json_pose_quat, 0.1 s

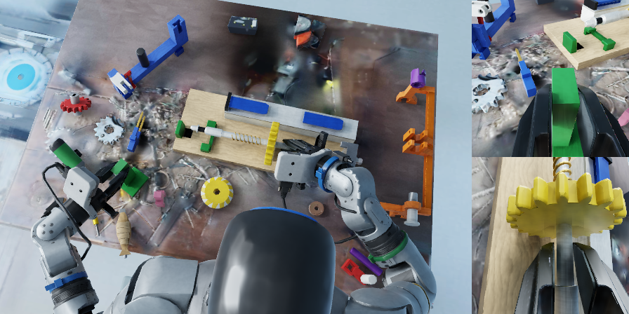R 296 -3 59, 47 66 -58, 78 -1 62, 15. L 191 296 70, 87 -43 -26, -44 -90 0, 16. Camera -1 41 859, 31 6 -95, 19 -98 0
{"right": {"position": [0.296, -0.003, 0.059], "rotation": [0.018, -0.544, -0.702, -0.458], "gripper": 0.015}, "left": {"position": [0.191, 0.296, 0.070], "rotation": [0.139, 0.772, -0.179, 0.594], "gripper": 0.016}}

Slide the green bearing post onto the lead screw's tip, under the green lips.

{"right": {"rotation": [0.018, -0.545, -0.702, -0.458], "gripper": 0.000}, "left": {"position": [0.192, 0.296, 0.070], "gripper": 0.001}}
